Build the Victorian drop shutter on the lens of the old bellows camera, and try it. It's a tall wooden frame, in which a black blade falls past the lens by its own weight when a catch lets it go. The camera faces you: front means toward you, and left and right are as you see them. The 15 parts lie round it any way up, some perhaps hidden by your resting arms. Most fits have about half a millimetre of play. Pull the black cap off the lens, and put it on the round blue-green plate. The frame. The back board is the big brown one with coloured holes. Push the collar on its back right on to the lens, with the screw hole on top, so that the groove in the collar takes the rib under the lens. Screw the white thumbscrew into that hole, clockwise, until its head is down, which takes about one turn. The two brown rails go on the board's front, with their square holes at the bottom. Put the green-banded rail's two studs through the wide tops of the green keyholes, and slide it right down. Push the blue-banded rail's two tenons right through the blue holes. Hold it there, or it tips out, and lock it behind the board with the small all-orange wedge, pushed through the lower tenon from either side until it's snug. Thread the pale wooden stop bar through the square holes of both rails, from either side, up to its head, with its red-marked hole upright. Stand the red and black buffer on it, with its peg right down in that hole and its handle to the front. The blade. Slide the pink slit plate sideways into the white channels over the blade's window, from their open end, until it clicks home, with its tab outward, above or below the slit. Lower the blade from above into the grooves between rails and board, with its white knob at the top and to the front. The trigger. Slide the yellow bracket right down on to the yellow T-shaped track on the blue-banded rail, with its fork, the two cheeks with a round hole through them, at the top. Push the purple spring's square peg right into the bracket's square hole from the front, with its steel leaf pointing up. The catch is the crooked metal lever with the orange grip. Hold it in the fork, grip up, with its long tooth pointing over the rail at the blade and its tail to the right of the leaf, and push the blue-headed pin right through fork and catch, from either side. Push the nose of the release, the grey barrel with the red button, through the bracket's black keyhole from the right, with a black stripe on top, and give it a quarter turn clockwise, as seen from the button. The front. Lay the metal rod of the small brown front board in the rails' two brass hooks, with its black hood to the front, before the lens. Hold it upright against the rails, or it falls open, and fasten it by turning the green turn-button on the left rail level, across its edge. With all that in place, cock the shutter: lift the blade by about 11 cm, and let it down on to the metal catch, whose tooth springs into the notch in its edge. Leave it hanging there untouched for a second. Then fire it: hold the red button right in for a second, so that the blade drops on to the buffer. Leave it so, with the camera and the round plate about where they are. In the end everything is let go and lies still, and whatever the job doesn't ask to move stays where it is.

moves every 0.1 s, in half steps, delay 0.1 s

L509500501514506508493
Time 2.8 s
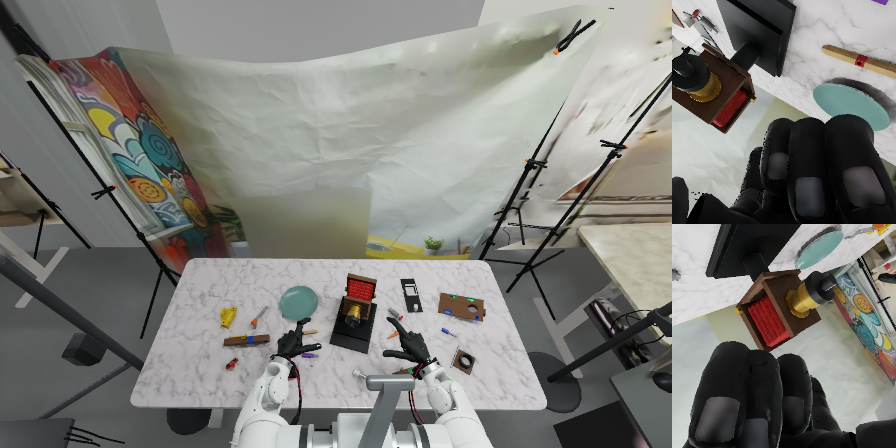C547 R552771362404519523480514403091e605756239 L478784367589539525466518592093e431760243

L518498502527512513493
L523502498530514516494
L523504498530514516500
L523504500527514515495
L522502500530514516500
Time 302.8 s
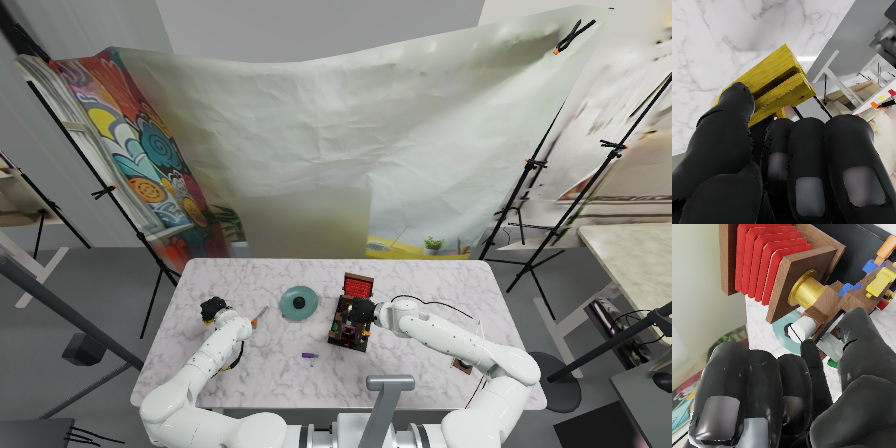C547 R524761382501600505586502448033e622722321 L380786395486597519423477560011e395718292

R459492511486512508500 L495448472499516515494
R458492514484514508500 L510454470499518515494
R445494513476518511500 L518446463502524521494
R460492513486512508500 L513460472501516514494
R463494514486514508505 L523470470501518514494
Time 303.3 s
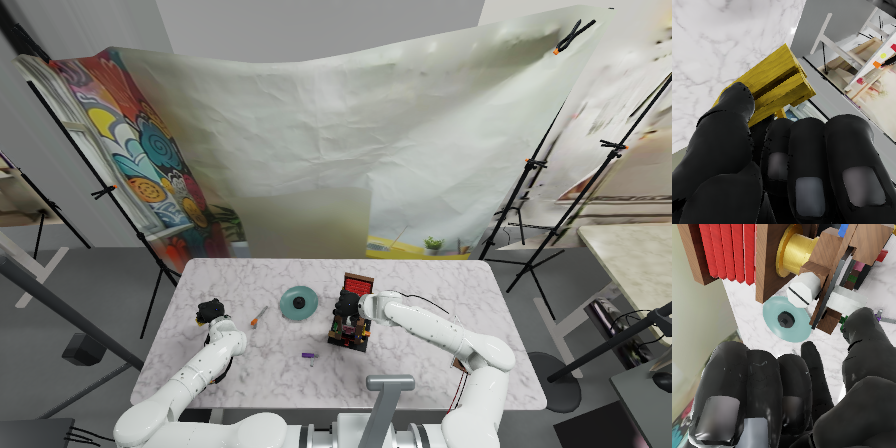C547 R511760383492599488579499439035e611725329 L382774387475594522438467572011e391709280

R445494513476518511505 L536466460501526519494
R461492509484510508500 L525476471499518513494
R466494513486512508500e460516513 L533482474499516513494
R451494512478516511500e444520517 L545478467501522519494
R457496506482512509500 L536486471501516513494
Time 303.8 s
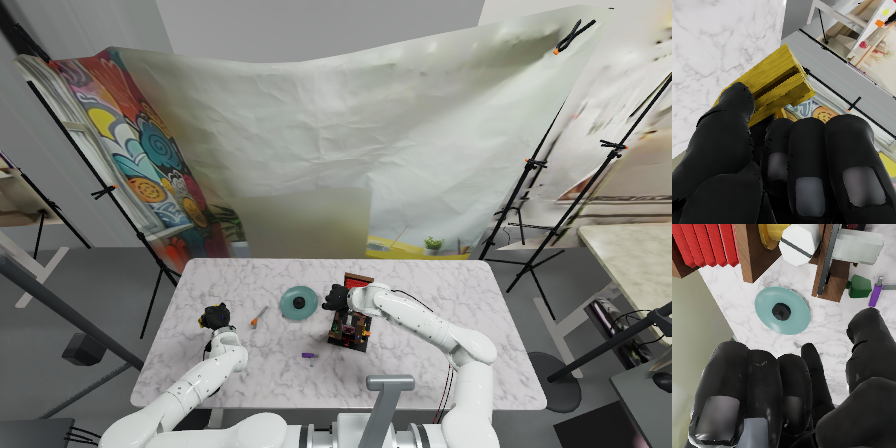C547 R499760385481594472571493430039e600727334 L391768379465590527459459582011e390703273

R466496511485512506500 L539492472501516513494
R454498509479514508500 L550488470503520518494
R458496508482512509500 L549494470501516513494
R466496513484512508506 L552500473502516510494
R461496511482514509506 L558498473505518513494
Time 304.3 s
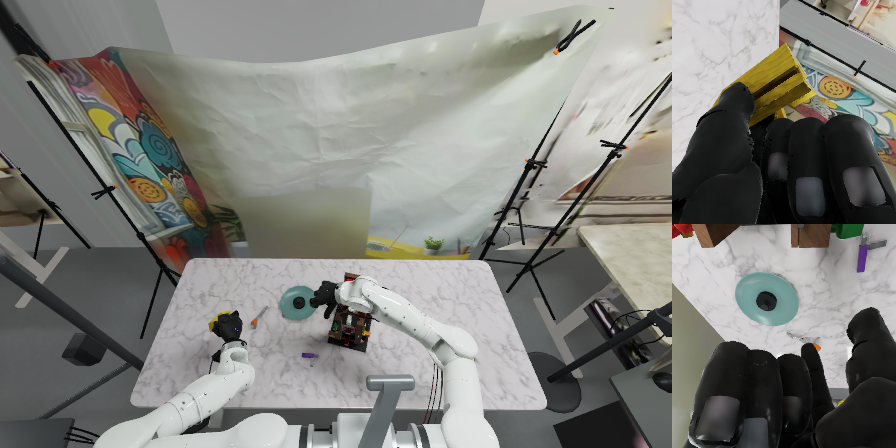C547 R489760387471587460564487425042e589729337 L403767373459585534477454586011e390700270

R458496508482514509500 L563504469505518513494
R458498508481514507500 L566504470505518513494
R458498508479514508500 L567506474505518513494
R458498508480512510500 L568508476504518511494
R459498510480514510500 L567510478504518511494
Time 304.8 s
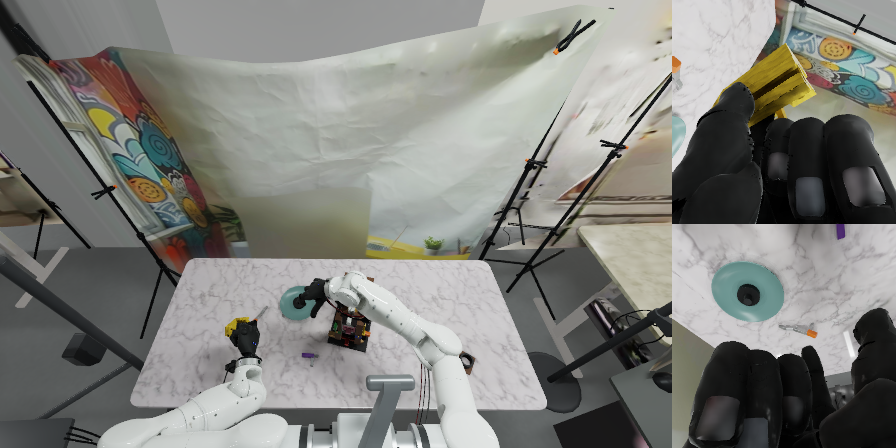C547 R477760388460577450557478421045e578730339 L420768366455577546498448585011e390703272

R458500508480514510500 L568510482505520513494
R460502507482514509500 L567510485503518514494
R471514503486510508500 L565512492505518513494
R479524495489506504500 L568512499509520512494
R484528493491506504500 L563514501509518512494
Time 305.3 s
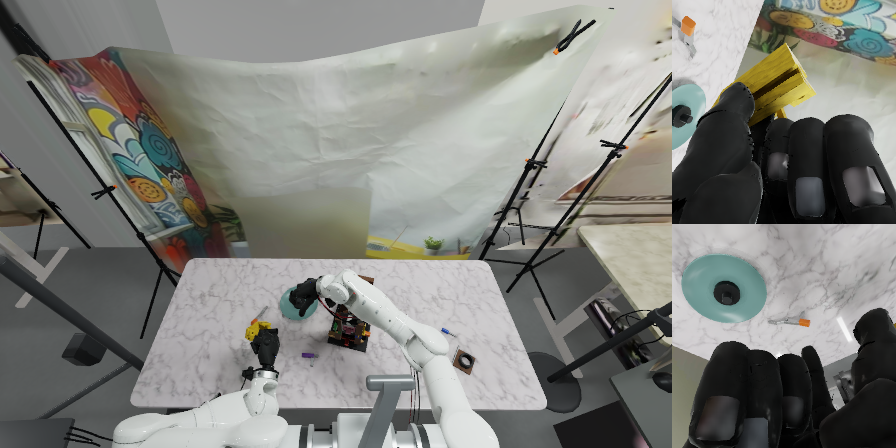C547 R468763389450567445551471419045e570731338 L439770364456568558519444581011e391712277

R492514495494504502500 L560516511510518509494
R499504496 L560518522510518509494
L560518526513518510494
L556518534513516510494e521542543
L550522541511516511494e522538545
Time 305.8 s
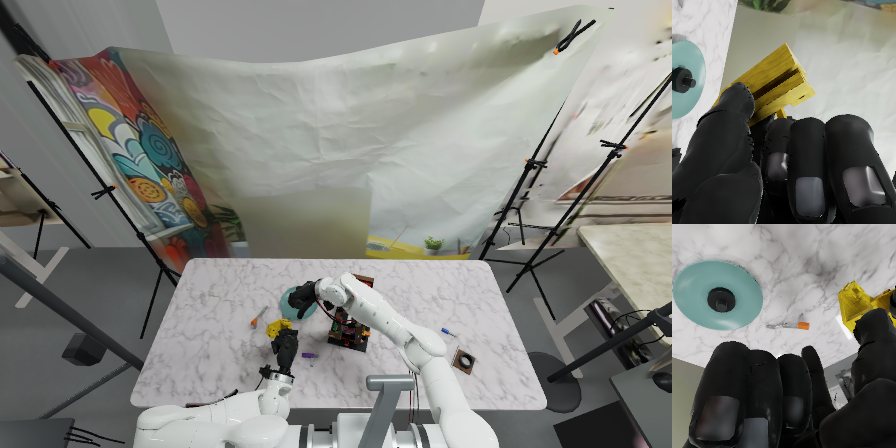C547 R467765388448565444549469419045e569733338 L455775368461559570536439571011e395723285

L545514545512516508494
R497496499 L527506530508510505494
L520504524507508506494
L523506525507508506494
L522504524508508503494
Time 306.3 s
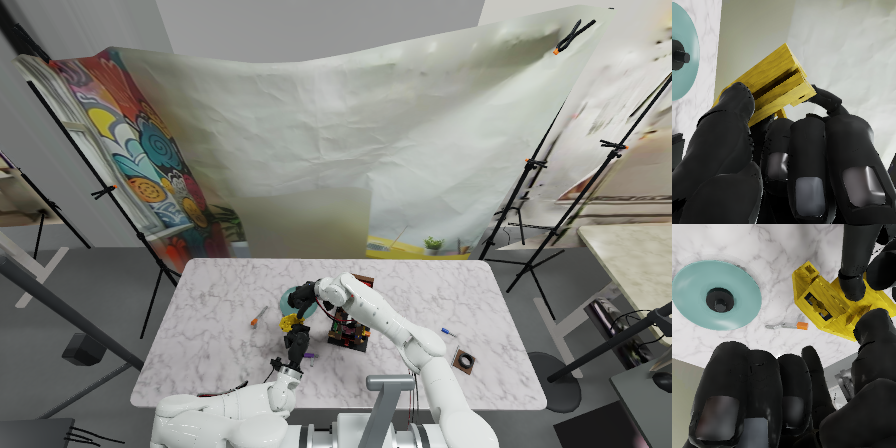C547 R467765388449565444550469419045e569733338 L463779376465553577546438563011e399730292

L516502519506506504494
L513500516506504504494
L512500515505504502494
L510500513503504503494e505512496
L508498514503504503494e504512494
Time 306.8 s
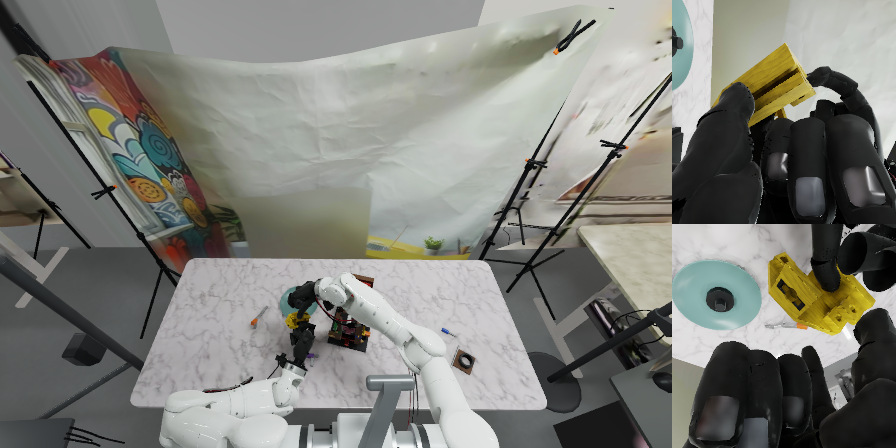C547 R467765388448565444550469419045e569733338 L467780379468550581550437559011e401733295

L507500512
L507500512504504500494
L503498507
L498496505
L499494503
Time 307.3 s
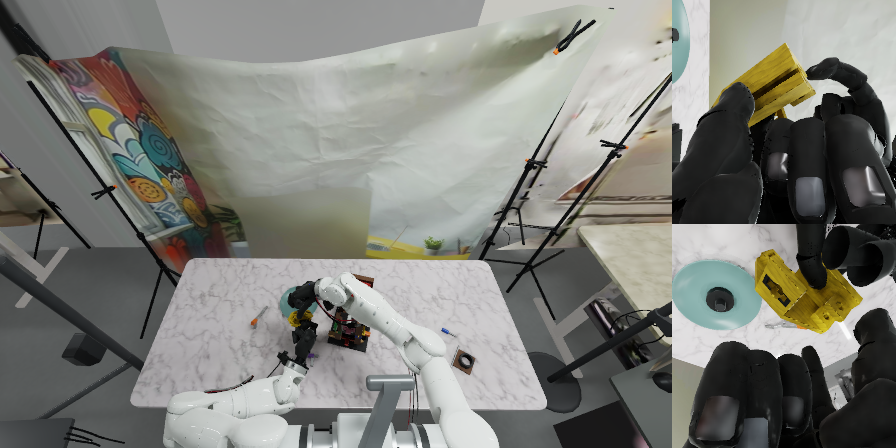C547 R467765388448565444550469419045e569733338 L469781381469548582551436557011e402735294

L499494503
L499494503
L499494503
L499494503
L499494503
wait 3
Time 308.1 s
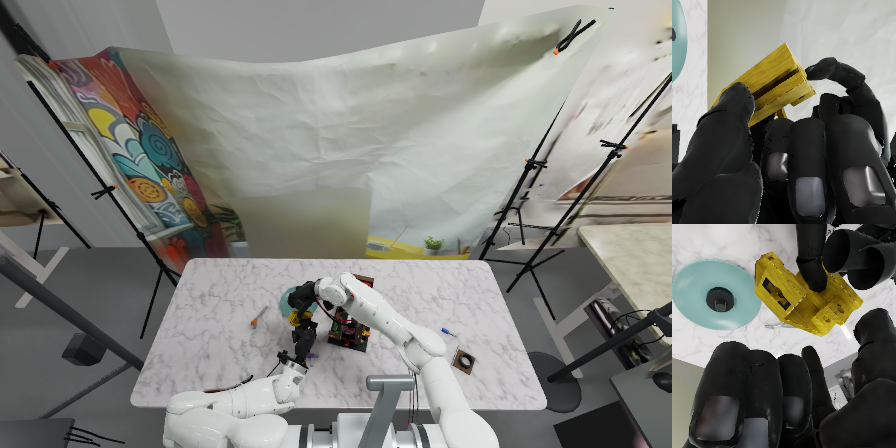C547 R467765388448565444550469419045e569733338 L469781381469548582552436557011e402735294

hold
R499518498500498500500
R501532497499496498500
R500536496
R496526495
R491520493
R488516492499498498500
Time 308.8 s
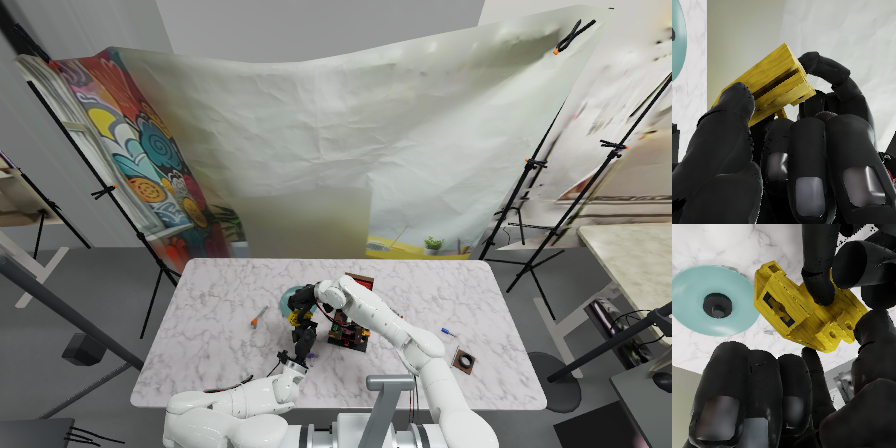C547 R466770387450565443551469420045e568734337 L469780381469548582552436557011e402735294

R491516493
R494512496
R495512498
R493514494
R493512494
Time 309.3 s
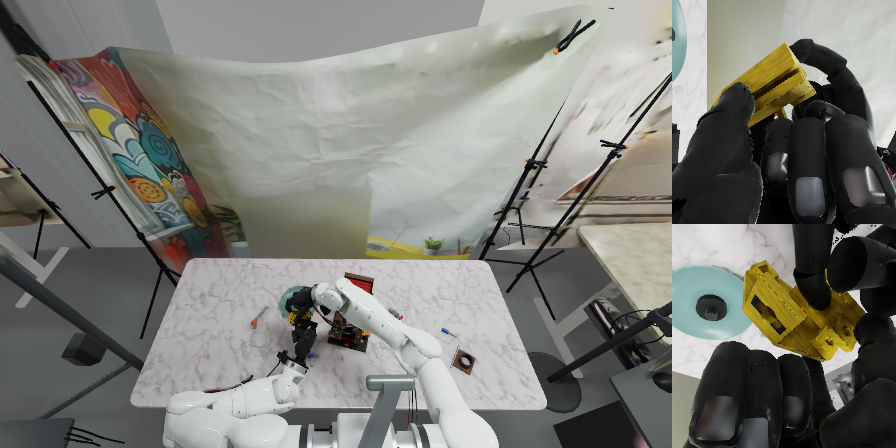C547 R464773386450565442551468420045e566735337 L469780381469548582552436557011e402735294

R497508497500498500460
R500504500502498499460
R503504501502500499475
R503504501500500500475
R503504501500500500475
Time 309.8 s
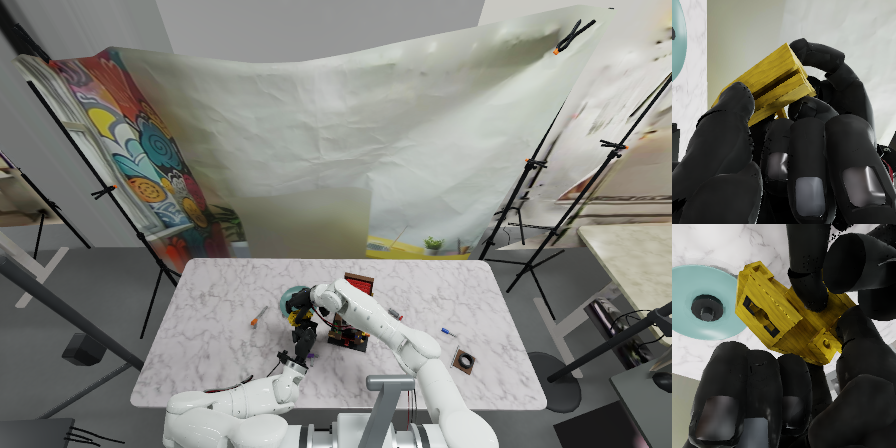C547 R463773385451565442552468421029e566735336 L469781381469548582552436557011e402735294

R503504501
R503504501
R503504501
R503504501
R503504501
R503504501
R503504501
R503504501
R503504501
R503502501 L500500500500500500521
R503502501 L500500500500500500521
R503502501 L500500500500500500510
hold
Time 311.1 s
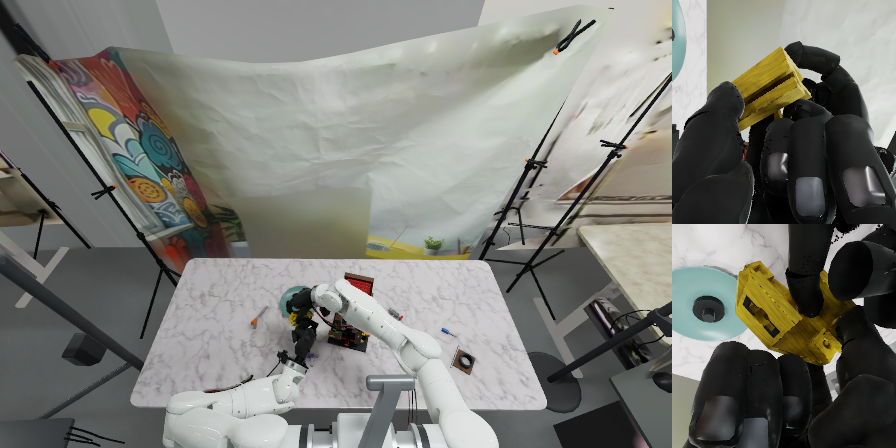C547 R464774386451565442552468421029e566735336 L469780381469548582551436557023e402734294

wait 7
L510488477
L519474454498502501500
L535474448494512500500
L546474452489520500500
L540478465491518499500
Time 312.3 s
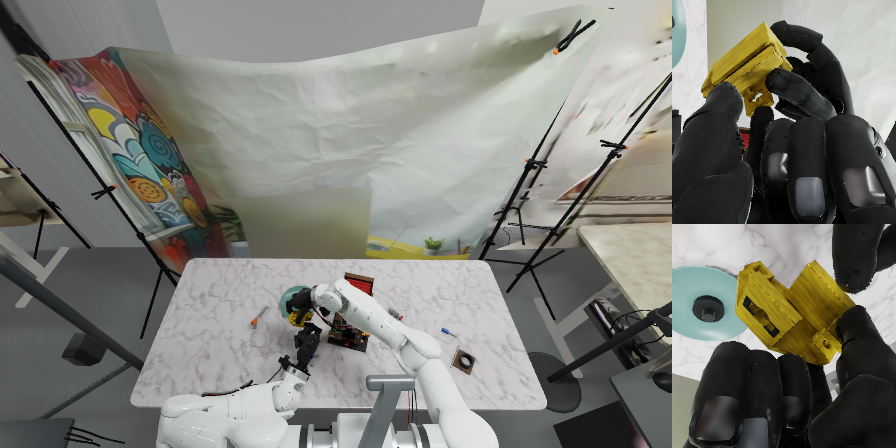C547 R464774386451565442552468421029e568736336 L475775372475551582556438555023e400732292

R515474494502508506490 L545482478493516498500
R529450491502514512490 L556488485491518499500
R534436489504514516490 L565486485491520499500
R519458488502508512490 L542488492496512500500
R524460491502510512490 L542490492496514500500
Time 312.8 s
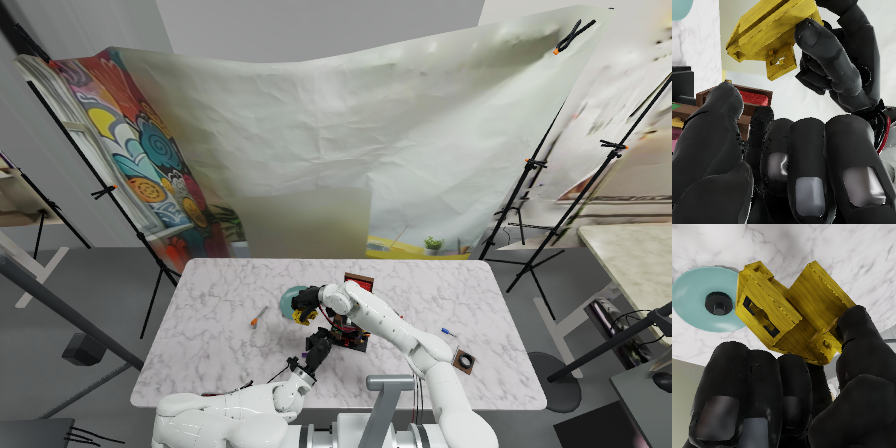C547 R469764384441562448546474415029e577739334 L487772368487556582563441551023e399730292

R538452492503514514490 L557492491492518501500
R547442493505516518490 L567486489491520499500
R525462492502510512490 L540490493496512500500
R533470496502510512490 L540490493496512500500
R551464498504514516490 L557492491492518501500
